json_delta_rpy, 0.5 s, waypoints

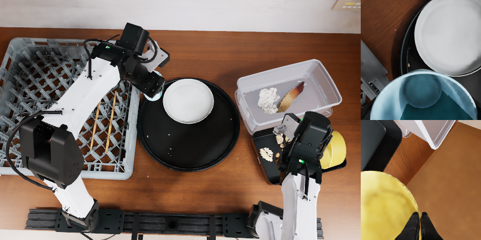R 249 -424 184, 52 -69 -50, 58 -13 80, 4. L 400 78 183, 31 -26 -92, -64 -77 1, 75. Camera -47 -32 912, 40 2 -92, 3 -100 -1

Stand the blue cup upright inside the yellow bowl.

{"right": {"position": {"x": 24.3, "y": 112.3, "z": 46.9}, "rotation": {"roll": 38.0, "pitch": -2.4, "yaw": -3.7}, "grip": 0.00}, "left": {"position": {"x": -0.2, "y": 0.1, "z": 0.0}, "grip": 0.66}}
